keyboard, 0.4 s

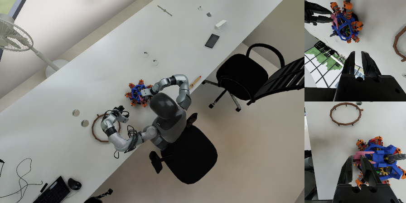R -74 1094 369, -66 69 -28, -37 2 93, 17. L -225 1035 285, 16 76 63, -64 56 -52, 15. Camera 1235, -1 95 30, 100 1 0

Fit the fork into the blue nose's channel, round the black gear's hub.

R> a2 f1 w5 x17
